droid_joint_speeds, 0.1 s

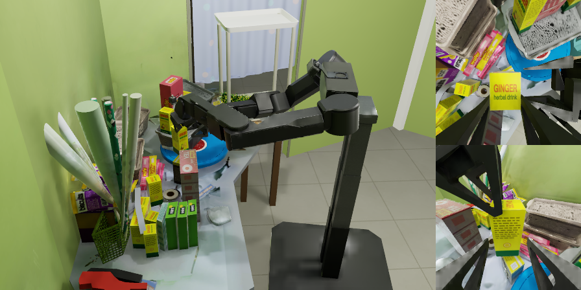R joints -40 20 43 -75 -41 13 15, 596 -17 217, 69 71 -17, 71 -70 -1, 63. L joints 82 -15 -84 59 82 0 -67, 620 32 265, 26 -27 -93, -69 -72 2, 46. Camera 230 1564 1254, 12 -82 -56, -99 -15 0

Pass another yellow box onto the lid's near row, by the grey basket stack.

[-0.01, 0.00, 0.01, 0.02, 0.00, 0.01, -0.02, 0.36, 0.00, 0.00, 0.00, 0.00, 0.00, 0.00, 0.00, 0.62]
